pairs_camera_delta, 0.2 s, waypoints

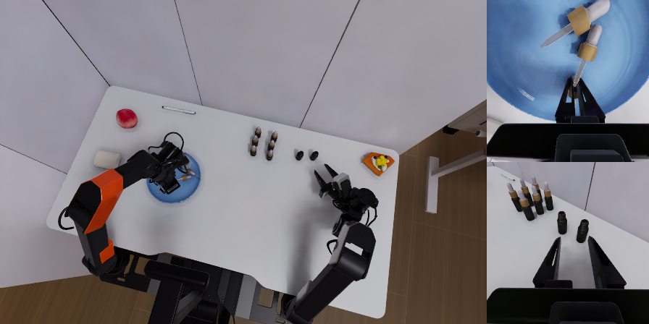R 273 27 991, -46 -76 47, 88 -45 13, 40. L -259 75 1031, 5 28 96, 60 76 -25, 6. Camera 1021, 0 -31 -95

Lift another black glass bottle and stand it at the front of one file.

R: position x=+16 y=-12 z=+26 rotation rx=+0.1 ry=-0.8 rz=-0.3 grip=+1 | L: grip=-6
